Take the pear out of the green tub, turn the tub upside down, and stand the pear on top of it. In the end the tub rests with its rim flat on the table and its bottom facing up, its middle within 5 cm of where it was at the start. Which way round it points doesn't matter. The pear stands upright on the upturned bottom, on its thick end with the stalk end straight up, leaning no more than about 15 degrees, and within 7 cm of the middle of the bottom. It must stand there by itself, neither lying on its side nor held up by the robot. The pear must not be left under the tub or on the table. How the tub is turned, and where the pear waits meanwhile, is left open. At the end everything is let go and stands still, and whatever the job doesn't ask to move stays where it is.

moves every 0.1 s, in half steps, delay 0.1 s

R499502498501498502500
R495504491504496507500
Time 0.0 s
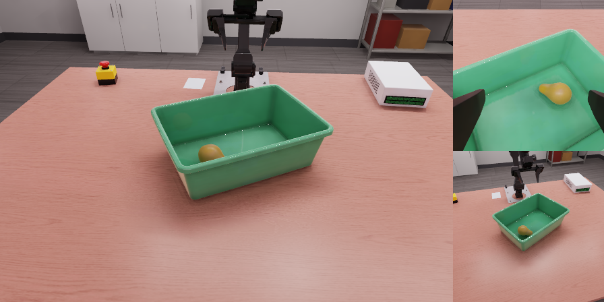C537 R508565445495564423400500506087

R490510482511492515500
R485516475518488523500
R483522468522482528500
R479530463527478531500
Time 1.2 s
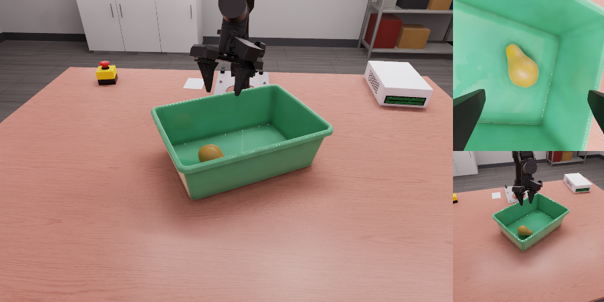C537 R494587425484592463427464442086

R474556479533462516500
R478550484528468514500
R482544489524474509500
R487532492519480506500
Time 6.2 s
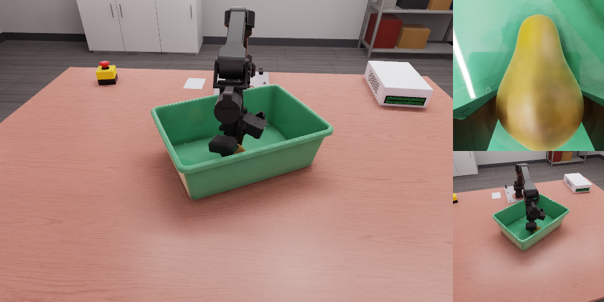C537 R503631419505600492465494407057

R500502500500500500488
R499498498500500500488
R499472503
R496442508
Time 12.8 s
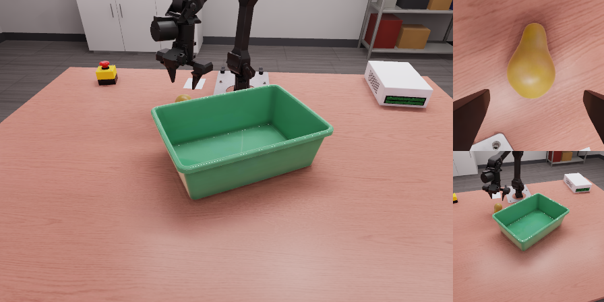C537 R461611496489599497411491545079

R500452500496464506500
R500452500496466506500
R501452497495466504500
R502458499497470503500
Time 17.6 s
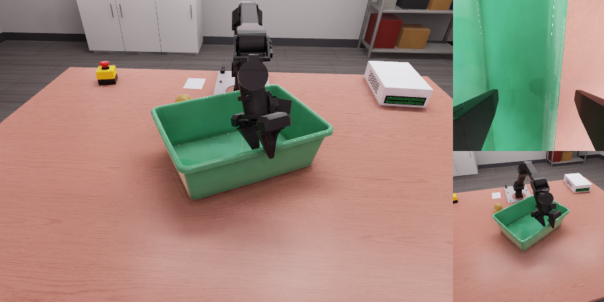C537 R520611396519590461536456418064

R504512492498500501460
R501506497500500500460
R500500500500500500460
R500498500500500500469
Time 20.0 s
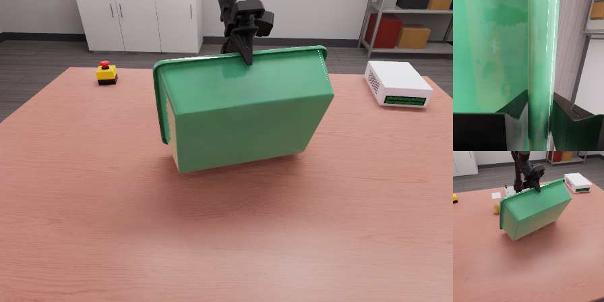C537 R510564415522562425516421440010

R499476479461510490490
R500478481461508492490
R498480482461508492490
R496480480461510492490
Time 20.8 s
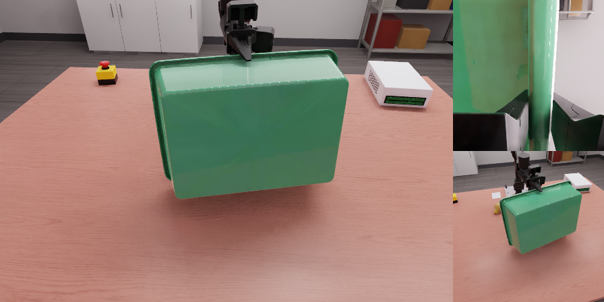C537 R509560406516513402501401487010

R494502506458506495490
R494508515470504498490
R496512518482500498490
R496512520487500498490
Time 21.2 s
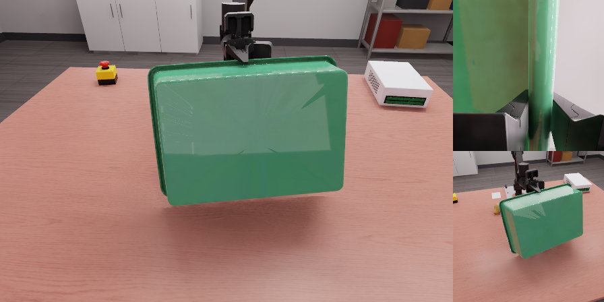C537 R507562407513491401498400509010

R496514520487502498490
R498514520487502498490
R497510516489500499490
R498508518494500500490
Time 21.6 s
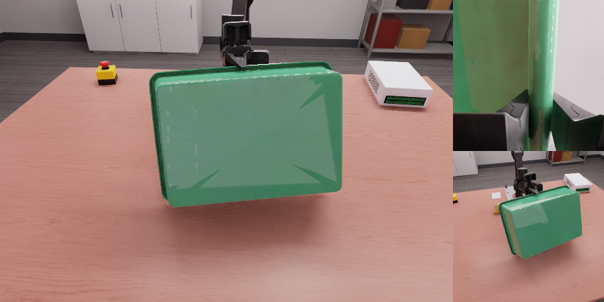C537 R507566411512484402496401516010

R497508522
R498508524
R497506522
R499506522
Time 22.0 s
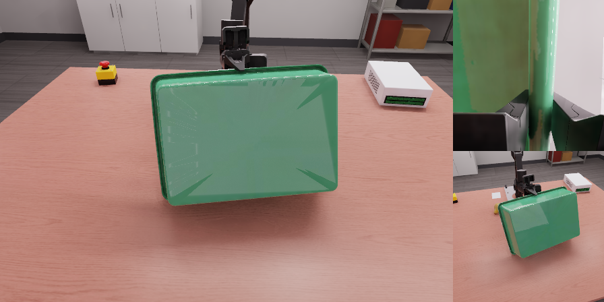C537 R506569415512482402496402518010

R498508520
R498508518
R499506515
R498506511
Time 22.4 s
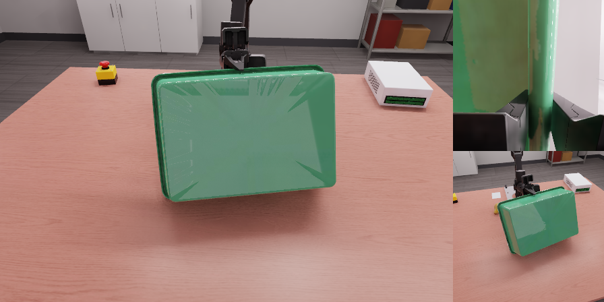C537 R506570419513481403497402519010

R498508511
R497510509
R497510509
R499510509504500499490
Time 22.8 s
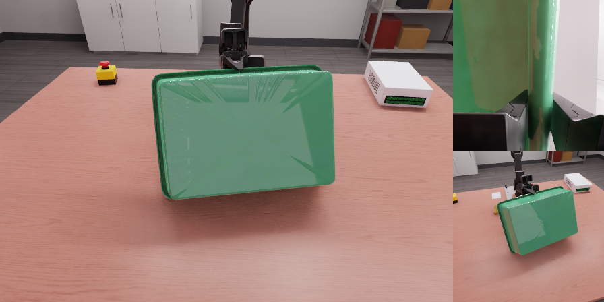C537 R506571421513480403497402520010

R498510507
R498510507
R500510506
R500510506504500501490
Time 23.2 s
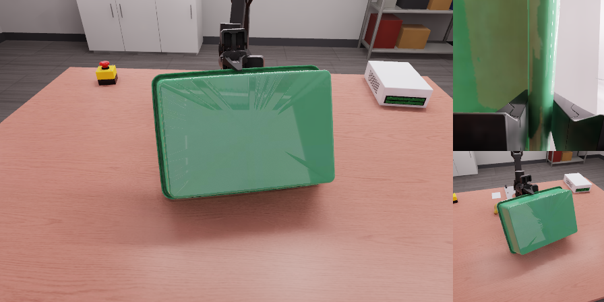C537 R505572423512480403497402520010

R497510505
R498510507
R500512506
R500512506504500499490
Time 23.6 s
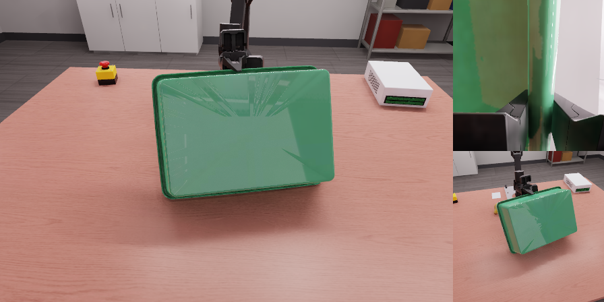C537 R505573424512481403497402519010

R498512507
R498512507
R501510502
R500506500
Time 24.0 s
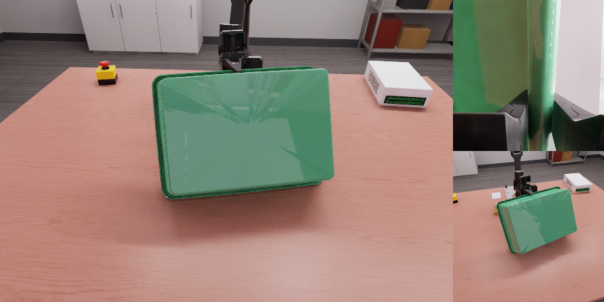C537 R505574425512482402497402518010

R500506500
R500506500
R500506500
R499504498
R499504498
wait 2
R499510509503500501490
R498516520
R496522525
R497520522
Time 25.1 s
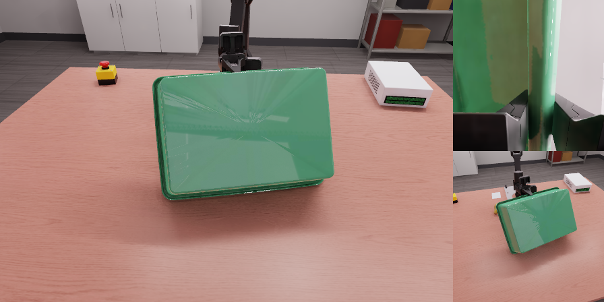C537 R504576428512483402497401517010

R498514518
R497512516502500499508
R498514518
R498514518504502501514
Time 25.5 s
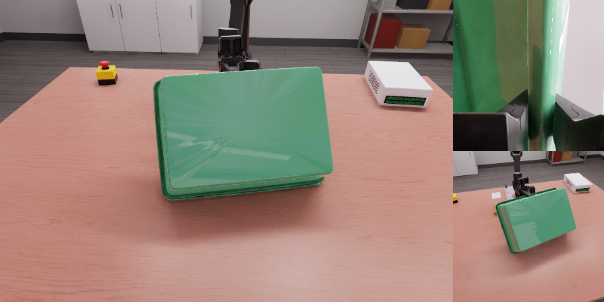C537 R504579432512484402497401516010

R498512518506502500507
R496506518510504499516
R494502521513506500509
R492504520514510497523
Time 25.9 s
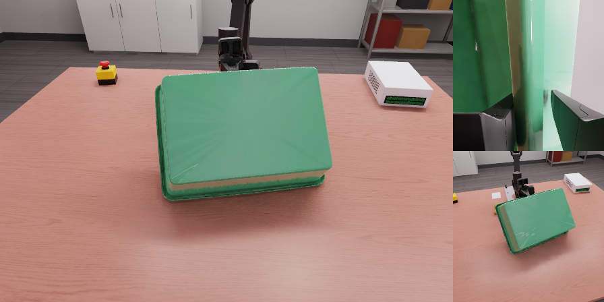C537 R503583435511491401496400508030

R489502516513512496512
R486496515512512492523
R486498515511512488512
R484498514507516483522
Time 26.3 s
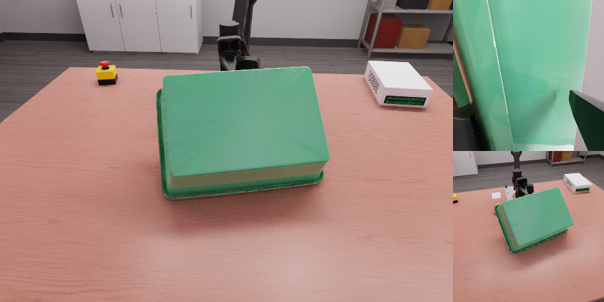C537 R501585439503503400492400497061

R479500513508518480511
R479504513506516481513
R481510513506516481500
R484512514502514482500
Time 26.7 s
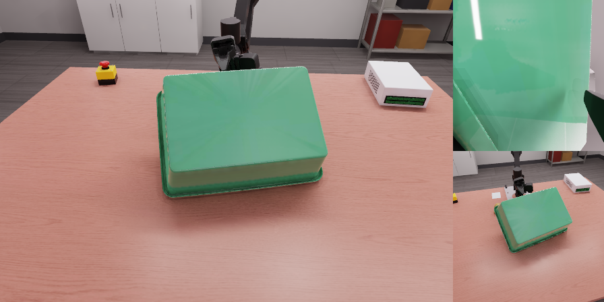C537 R498587442492510401478403492082

R485516513502514482500
R485516513502514482500
R491506510500510487500
R489508510498510488500
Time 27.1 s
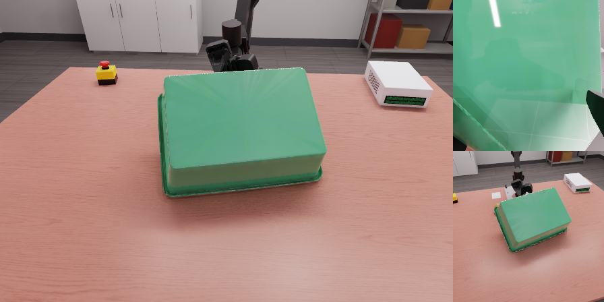C537 R495591444484515402466406491084

R487514511499512485500
R487516513501512483500
R487514511499512485500
R489514510500510487500
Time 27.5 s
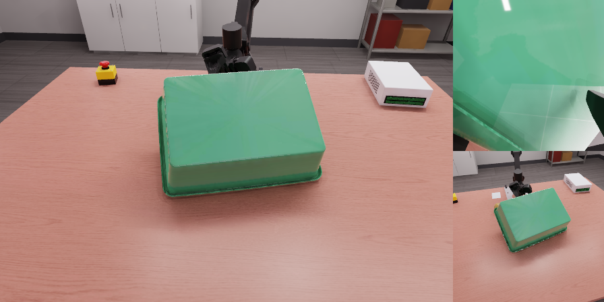C537 R492596447478518404456411493084

R489516512498512488500
R489520512499512485500
R489520512499512485500
R490512508499508490500
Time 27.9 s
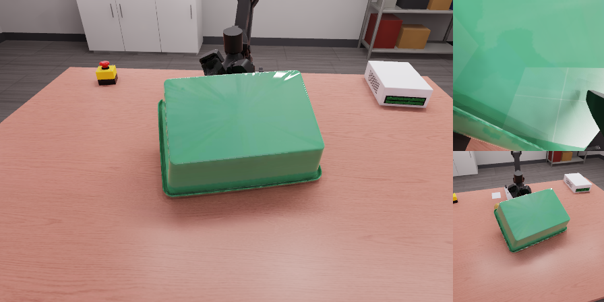C537 R491600449472522406447415496084

R492514507499508492500
R492514509497510491500
R493520511499510490500
R492520509499508490500
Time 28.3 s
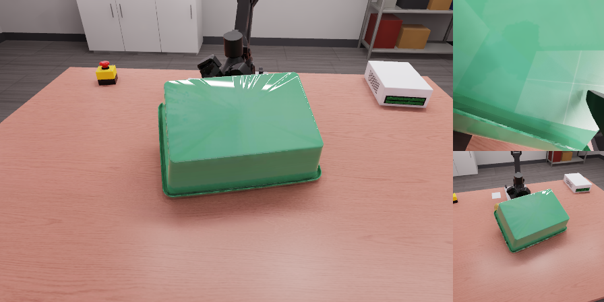C537 R489605452468524408441419499084

R492520509499510490500
R492514509497508491500
R492514509499508492500
R494518508501506491500
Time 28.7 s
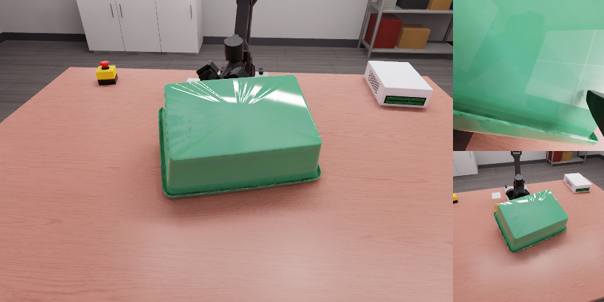C537 R488610454464527411436424502084

R496520508503506491500
R495522510502508489500
R492522509502508489500
R494518508503506491500
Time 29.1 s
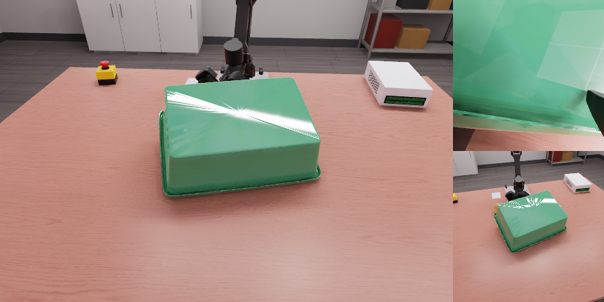C537 R487615456462533413430428503084

R499514511506506492500
R503514516506504492500
R503516520508504491500
R503514520508504491500
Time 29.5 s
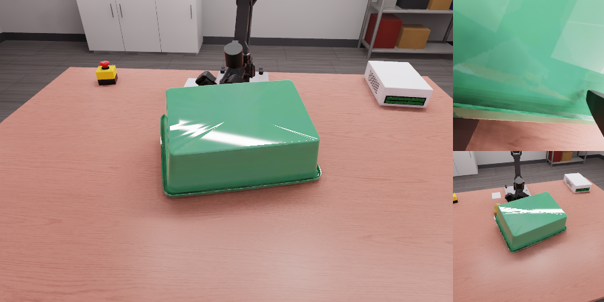C537 R487620460461540417426433502084

R501506510504502492500
R504508511511502490500
R506508517519502487500
R505506515517502488500
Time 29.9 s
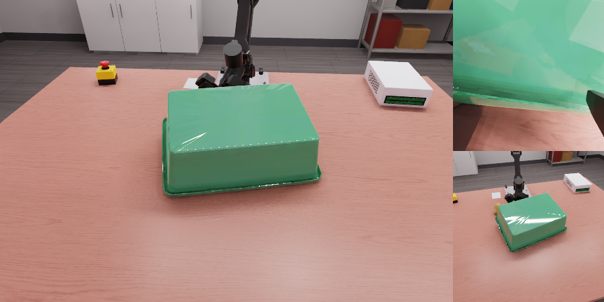C537 R488623463463550422421438498084

R503502508516502490500
R503498501516500492500
R499494511514500491500
R497494522511500490500
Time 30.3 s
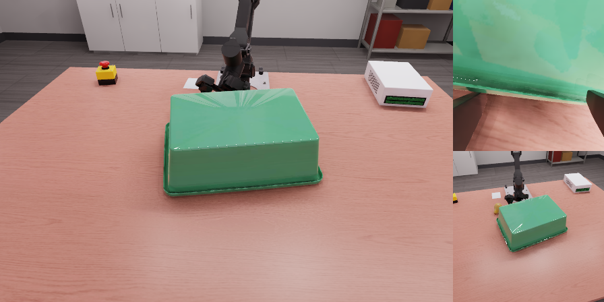C537 R488625466466563430417445491084

R496494525509500489500
R498464518506502479500
R498434513507502470500
R501420508511506469500
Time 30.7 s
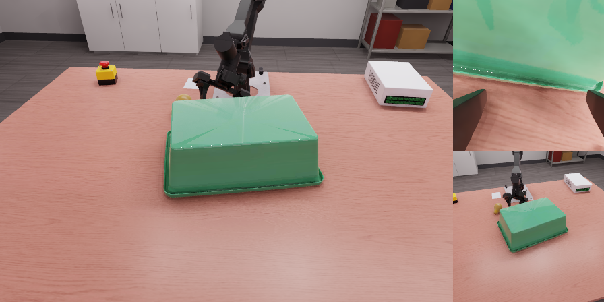C537 R488621471474572435411457488084

R500424506515508470500
R499442503518512477500
R499460503520512485500
R502480499513506494500
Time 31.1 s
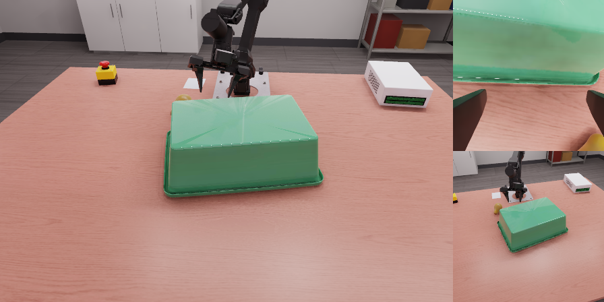C537 R488609472485583445403476490084

R497490499
R497496497
R499496498
R499496498
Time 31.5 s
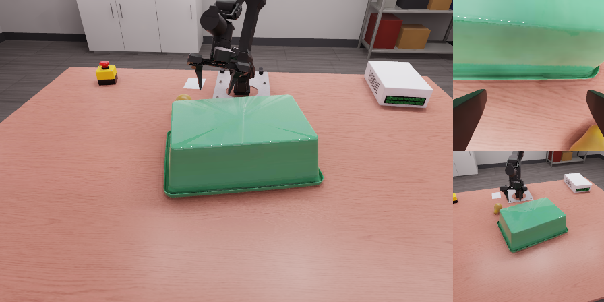C537 R488607472485585449403478492084

R499496498
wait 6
R496500501503504497500
R481502506511512494500
R464502512521522489500
R450504521533534485500
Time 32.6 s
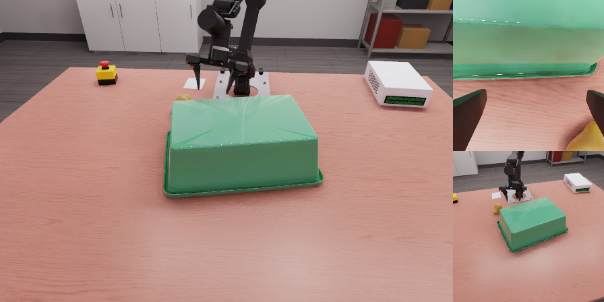C537 R486607473485588454402481496084

R441504531540542480500
R432506538545546478500
R428506543547548476500
R432506548546548474500
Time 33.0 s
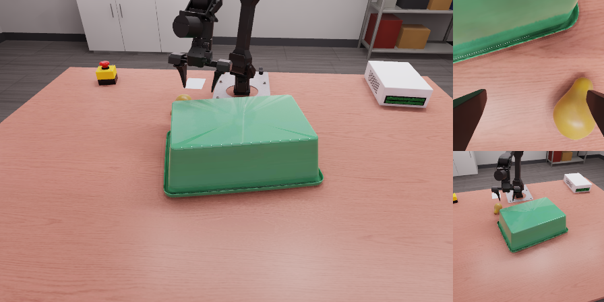C537 R474608479489598485402492521084

R437506551545546476500
R444504548541542478500
R455504543535534480500
R467504534527526485500
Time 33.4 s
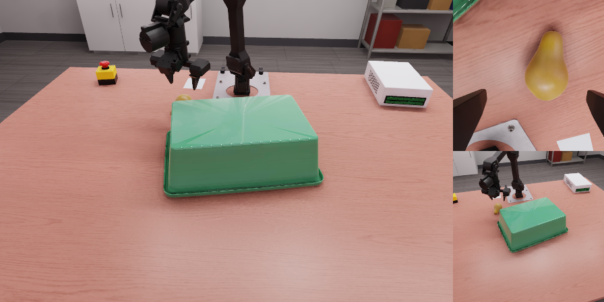C537 R461609488505599516412497548084

R480502522516514490500
R492500509507506496500
hold
hold
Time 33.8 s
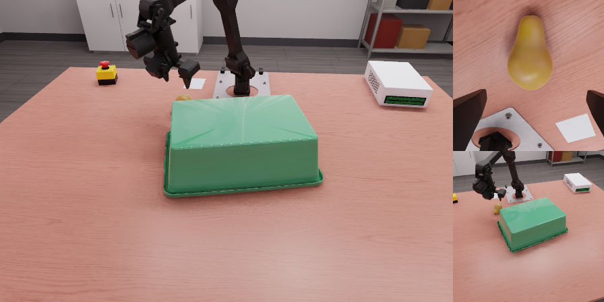C537 R458609492513596525417497556084

hold
hold
R501514502503502497500
R503524501504502494500
R503530503508504493500
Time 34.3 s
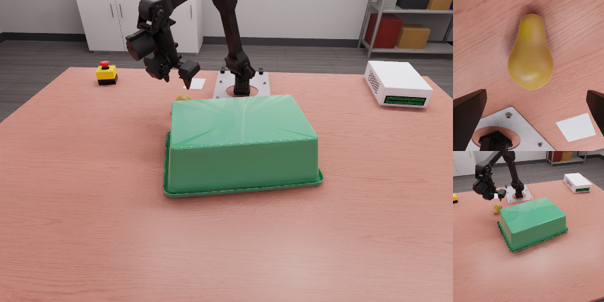C537 R458611492514595526417497556084

R503530501506504492500
R503530503506504492500
R503518501504502494500
R503518503
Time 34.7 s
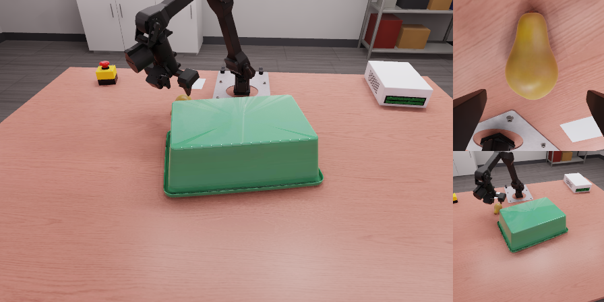C537 R458616493519593530418498558084

R503524503503500497500
R504530505504502494500
R504530505504502494500
R506528506503502495500
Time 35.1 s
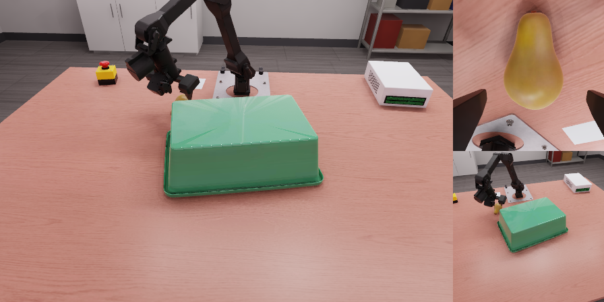C537 R459621494522592532418499558084

R506530506503502495500
R504528505503502497500
R503518503
R504518505
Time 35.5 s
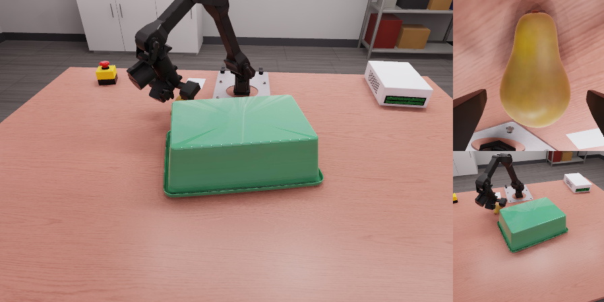C537 R460627495525591534419500559084

R505522509
R504518507
R503508501500500500460
R500502500500500500460
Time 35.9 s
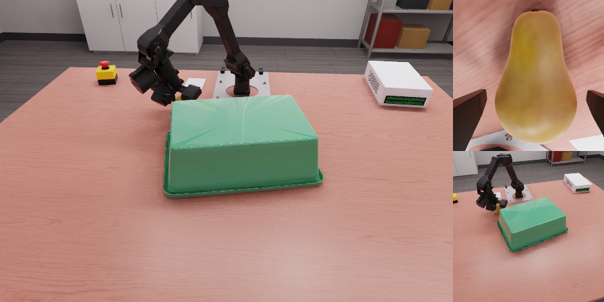C537 R461630496525591534419500559077

R500498500500500500473
R500498500500500500485
R500500500500502500486
R500500500500500500486
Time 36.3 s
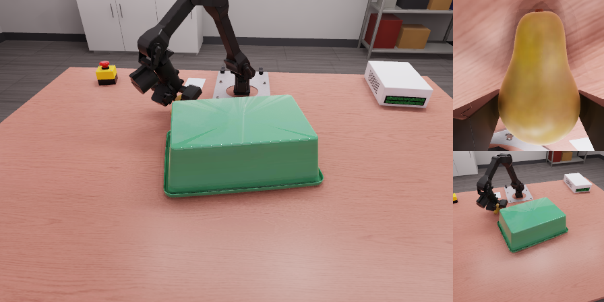C537 R461630496525591534419500559056

R499468498491500505490
R497438499483500512490
R501430491475500519490
R506440485472498522490
R509450482470498525490
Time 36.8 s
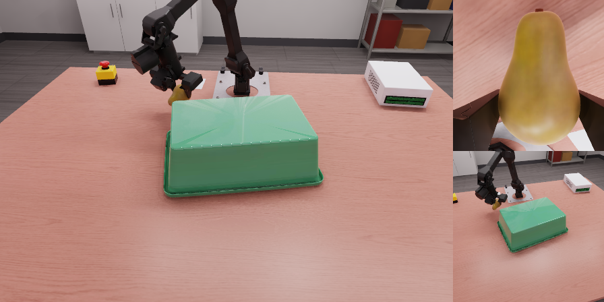C537 R461619495516596523419500559056

R508456480468498525490
R508460480468498523490
R508460480470498523490
R508458478470498525490
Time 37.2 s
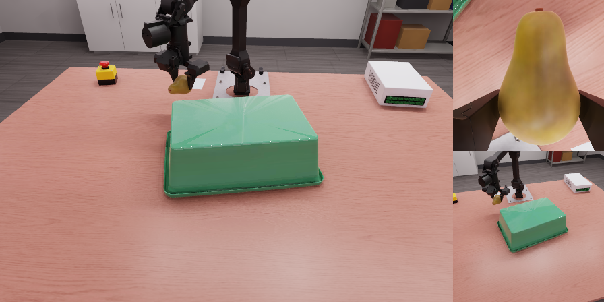C537 R462610491499600501418499558056

R510458480468498525490
R508460480468498523490
R508460480470498523490
R508458478470498523490
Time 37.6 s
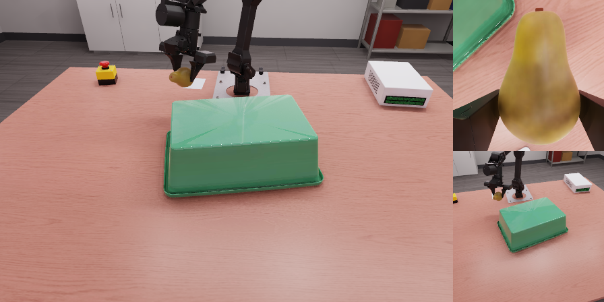C537 R464602487482596480418497557056

R509458478468498525490
R510458480468498525490
R508456480468498525490
R508456480468498523490
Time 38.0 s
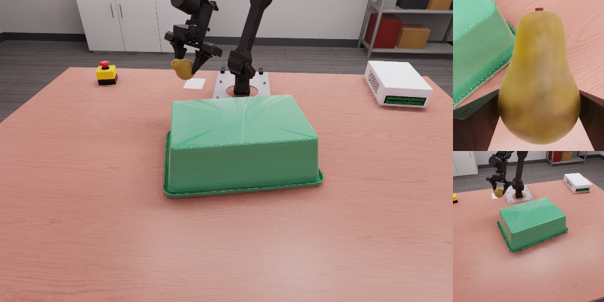C537 R466594483467585460418495556056

R510458480468498523490
R509462482473498522490
R506466485477498518490
R504482492487500511490
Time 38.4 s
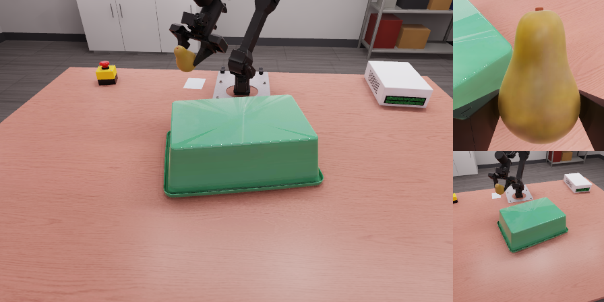C537 R467586479456569443418494556056

R501496497
hold
hold
hold
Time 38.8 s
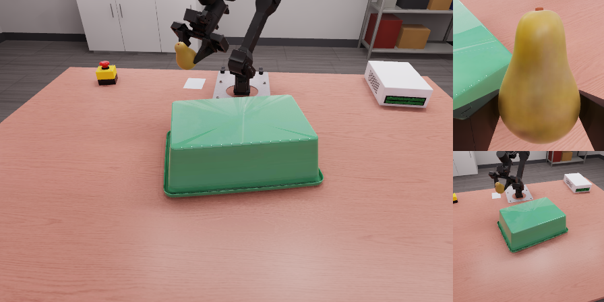C537 R468584478453565440418493556056

R499500496
R497502486498498501490
R496500470494494502490
R497502454491490505490
R499504441489488506490
R504506431487488506490
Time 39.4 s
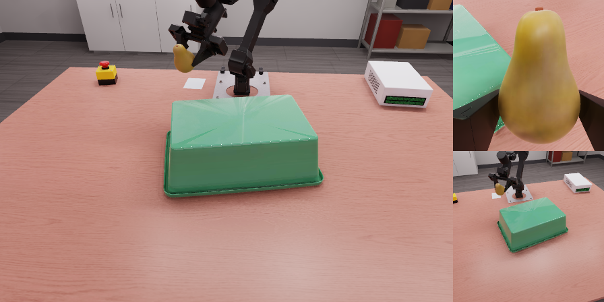C537 R467585472454561436416493553056

R510508423485486507490
R514508417484484508490
R522510415481482506490
R531512416481480506490
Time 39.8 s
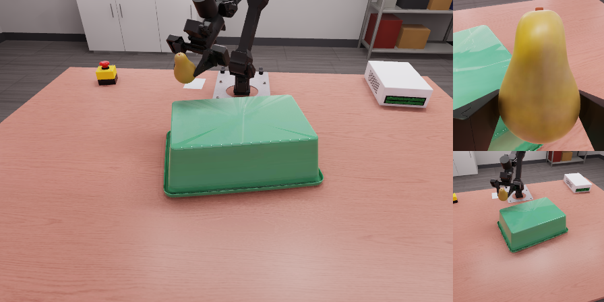C537 R469586456459552425411494545056

R540512419480480504490
R548512423480482504490
R554512429480482503490
R557510437480480503490
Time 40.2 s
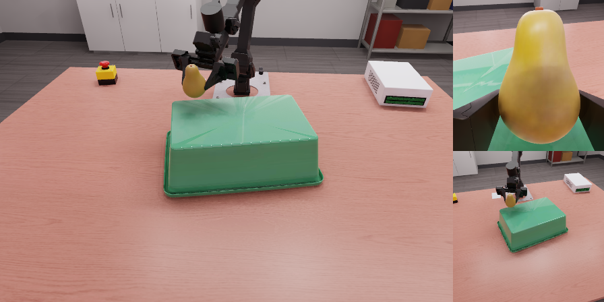C537 R478589439469540414405497533056

R556512447480482503490
R559512457482484502490
R556510464484486501490
R548508473487488500490
